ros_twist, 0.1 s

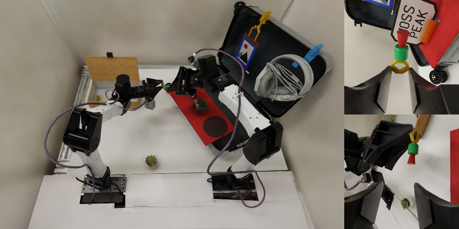R 347 -25 289, 43 74 -52, 28 -65 -70, 54. L 424 39 231, 23 -97 -6, -34 -2 -94, 29. Camera -180 5 950, 52 -2 -86, -2 -100 2

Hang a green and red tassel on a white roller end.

right_twist: {linear: {x: 0.000, y: 0.000, z: 0.000}, angular: {x: 0.00, y: 0.00, z: 0.00}}
right_gripper: {position: 0.054}
left_twist: {linear: {x: -0.026, y: -0.016, z: 0.009}, angular: {x: 0.00, y: -0.19, z: -0.07}}
left_gripper: {position: 0.000}
